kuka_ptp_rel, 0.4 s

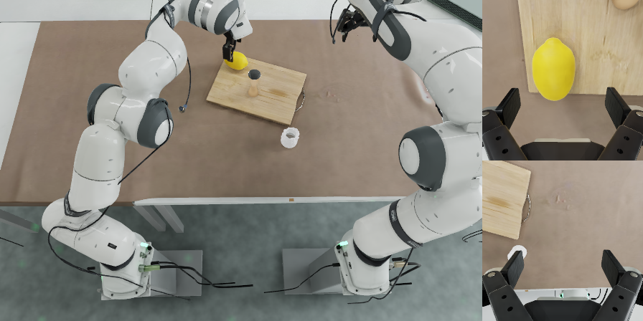R joints 14 -2 -8 -96 -1 93 9, 540 -346 323, -3 -1 -100, -3 -100 1, 88. L joints -30 43 -6 -60 4 108 78, 675 25 119, 6 -3 -100, -94 34 -6, 87. Camera -194 20 1148, 39 -1 -92, -2 -100 1

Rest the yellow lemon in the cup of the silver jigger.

L: PTP_REL {A1 0.12, A2 0.27, A3 0.03, A4 -1.23, A5 -0.01, A6 1.49, A7 -0.27}
